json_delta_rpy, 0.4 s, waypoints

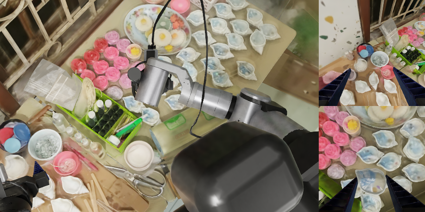R 498 -152 89, 38 -20 -90, -54 -84 -4, 64. L 432 320 255, 77 -22 -60, -25 -97 3, 103. Camera 49 120 1302, 29 -19 -94, -56 -83 0

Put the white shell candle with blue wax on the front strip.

{"right": {"position": {"x": -62.6, "y": -151.9, "z": 13.8}, "rotation": {"roll": -0.3, "pitch": -0.3, "yaw": -8.1}, "grip": 0.46}}
